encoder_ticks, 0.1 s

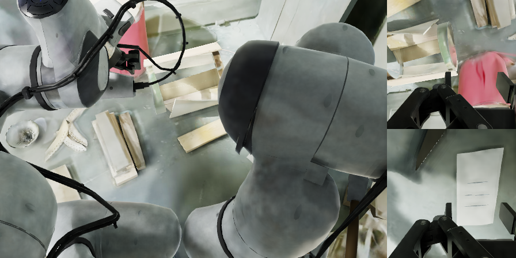R joints 0 -3 -19 -165 -4 161 -63, 323 -240 57, -2 0 -100, -71 70 1, 63. L joints -1 -56 8 -160 5 130 -2, 367 173 370, 43 -2 -90, -5 100 -4, 60. Camera -124 -39 930, 51 4 -86, 4 -100 -2
2046,2012,1827,167,2006,3877,1336,63,2036,1406,2144,223,2109,3522,2029,60

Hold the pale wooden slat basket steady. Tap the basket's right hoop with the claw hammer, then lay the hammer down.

2031,1991,1814,219,1971,3811,1353,60,2034,1538,2117,277,2107,3538,1973,60
